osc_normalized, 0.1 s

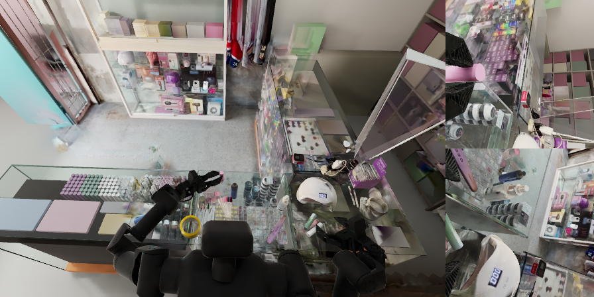R 267 -444 177, 76 29 -59, 37 -93 3, 95. L 542 37 92, 56 -80 -21, -82 -57 -4, 20. Camera -108 -3 1114, 64 3 -77, 4 -100 0

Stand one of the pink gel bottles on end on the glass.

[0.000, 0.000, 0.000, 0.000, 0.000, 0.000, -1.00, 0.003, 0.000, -0.006, 0.000, 0.000, 0.000, 1.00]
